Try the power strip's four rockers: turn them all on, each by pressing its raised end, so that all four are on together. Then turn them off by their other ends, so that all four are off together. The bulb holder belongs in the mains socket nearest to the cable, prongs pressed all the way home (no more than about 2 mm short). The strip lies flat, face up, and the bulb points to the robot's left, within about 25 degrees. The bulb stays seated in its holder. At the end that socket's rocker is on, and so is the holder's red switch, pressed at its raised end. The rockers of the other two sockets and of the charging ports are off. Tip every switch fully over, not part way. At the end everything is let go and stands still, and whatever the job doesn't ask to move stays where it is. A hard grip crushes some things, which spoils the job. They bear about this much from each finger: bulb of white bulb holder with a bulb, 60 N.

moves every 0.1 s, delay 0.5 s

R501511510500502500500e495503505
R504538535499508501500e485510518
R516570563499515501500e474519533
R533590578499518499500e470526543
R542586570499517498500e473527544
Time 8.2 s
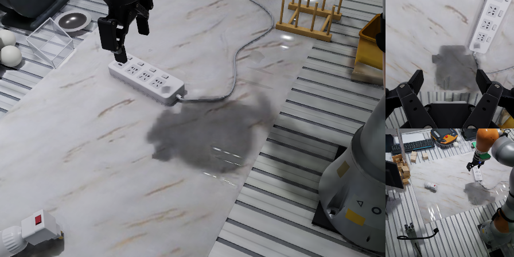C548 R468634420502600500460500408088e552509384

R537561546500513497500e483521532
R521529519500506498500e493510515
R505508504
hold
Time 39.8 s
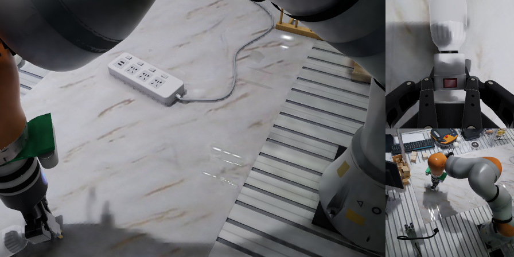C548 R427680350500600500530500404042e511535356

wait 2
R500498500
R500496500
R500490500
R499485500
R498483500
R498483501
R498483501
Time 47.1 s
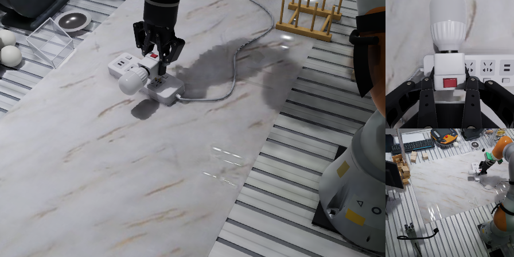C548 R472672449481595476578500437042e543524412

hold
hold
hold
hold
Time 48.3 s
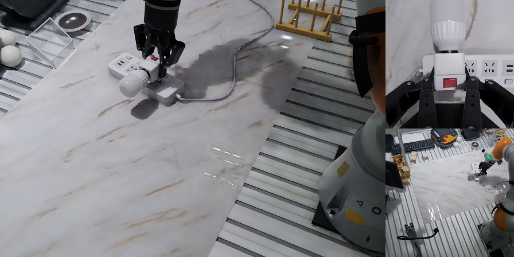C548 R472674449481595476577500437042e543525413

R500503500
R501504499
R501504499
R500503499
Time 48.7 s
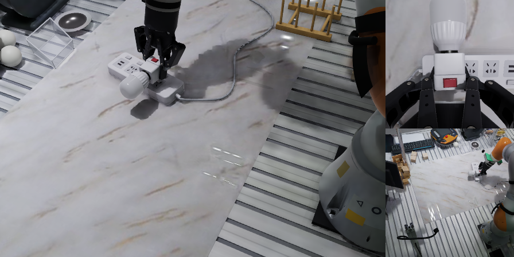C548 R473675449481595476577500437042e542525413

R500503500
R500502500
R501502500
R501502500
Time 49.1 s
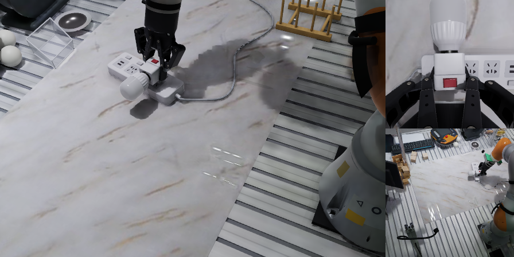C548 R473676449481595476578500437042e542526414

R501502500
R501502500
R501502500
R501502500
R501502500
R501502500
R501502500
R501502500
R501502500
R501502500
R501502500
R500501500
R500500500
R500500500500501500520
R500500500500501500520
R500500500500500500520
R501500500500500500515
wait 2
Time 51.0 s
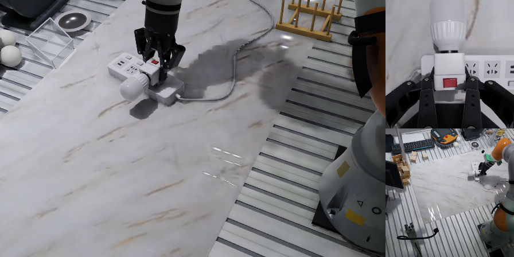C548 R472676449481595476577500437042e542526414

hold
hold
hold
hold
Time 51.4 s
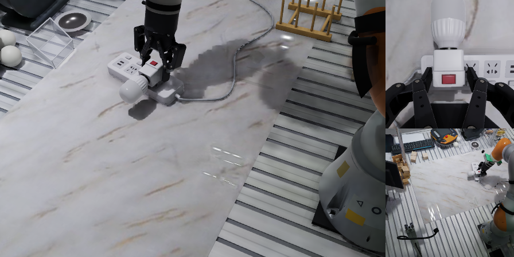C548 R472676449481595476577500436062e542526414

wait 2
R500494500503500497500
R500488500507500495500
R497486498508499495500
R497486498508499495500
R499485499508499494500
R498486498507498494500
R497486498507498494500
R497485499508499494500
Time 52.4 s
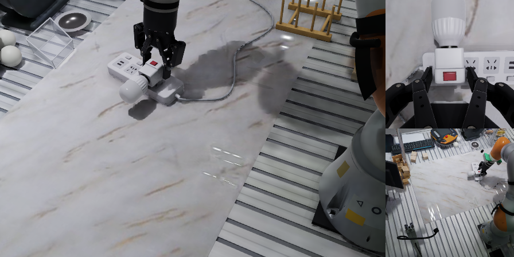C548 R473674450485597482576500436062e541524409

R496486498507499495500
R500487496504499498460
R505488496501499499460
R508490497501500500460
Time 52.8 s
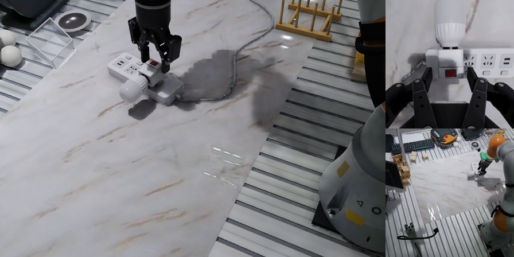C548 R474669450494600492577500436062e539521401

R504495499501500500460
R501498499500500500468
R500500500500500500480
R500500500500500500492
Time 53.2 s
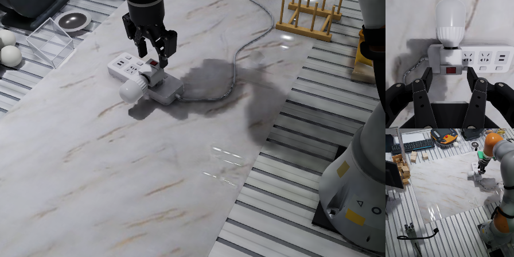C548 R473664449500600499577500437054e538519395

hold
hold
hold
R500504500
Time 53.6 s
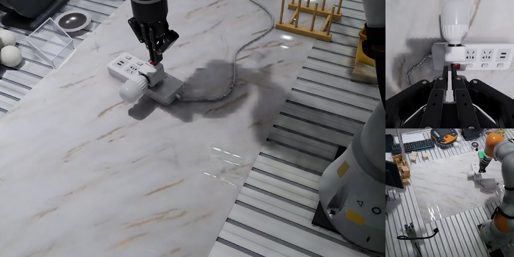C548 R475662448499600500577500437005e539517393

R499508500500501500500
R500508499
R501506499
R500504499
R500504499
R500505499
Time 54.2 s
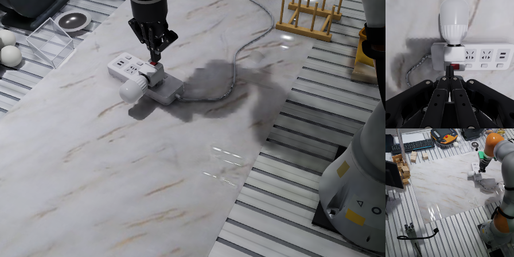C548 R475662448499600500577501436000e539517393

R500505499
R501505499
R501504499
R501504499
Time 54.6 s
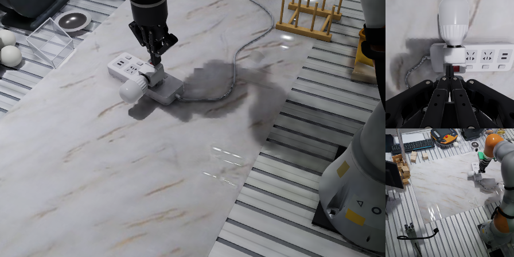C548 R475664448499600500577501436000e538518394

R501504499
R501498498
R501492498
R501487499500500499540
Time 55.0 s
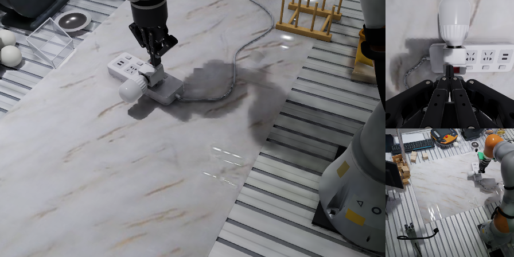C548 R475665448499600500577501436000e538518394

R499484501500500500540
R498484501500500500540
R498486501500500500540
R498492502501500501540
R499497501501500501540
R501499500500500500540
R501500500500500500529
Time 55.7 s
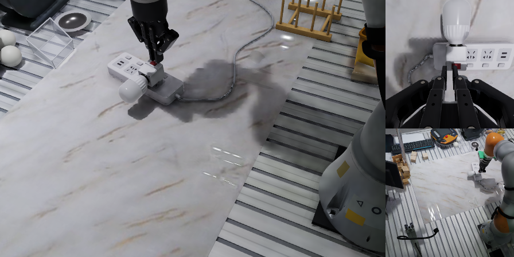C548 R475661448500600499577499436018e539517393

R500500500500500500517
R500500500500500500505
hold
hold
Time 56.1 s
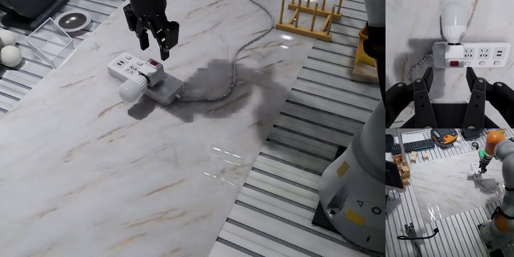C548 R475658448499600500577500436065e541516392

R501483506e506498502
R505446518e521491504
R509415530e534487505
R509423529e530488503
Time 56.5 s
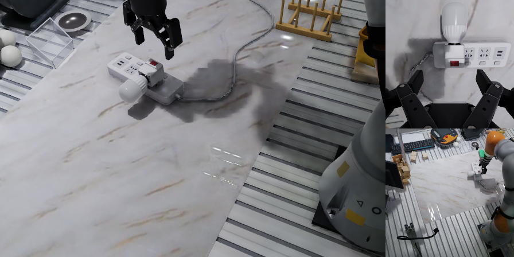C548 R475658448499600500577500436088e542516392

R504461517e515494501
R500490504
hold
hold
hold
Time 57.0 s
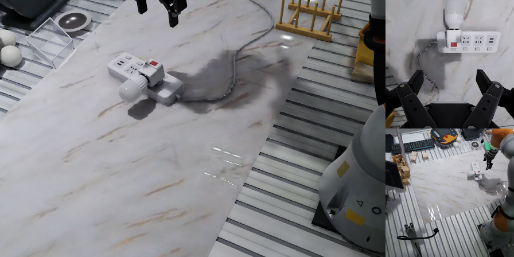C548 R479637454501600499577499436088e548513393

hold
hold
hold
hold
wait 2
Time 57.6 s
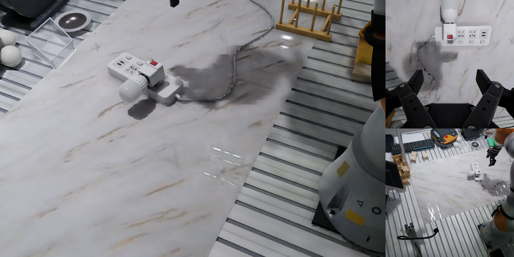C548 R479631457499600500577500436088e552512393

hold
hold
hold
hold
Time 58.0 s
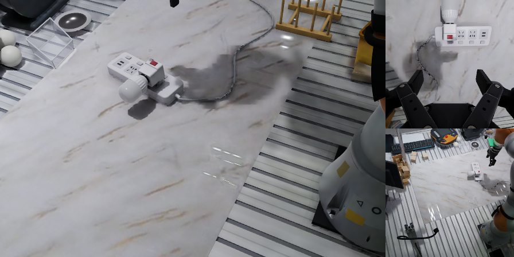C548 R479630457499600500577500436088e552512393

done
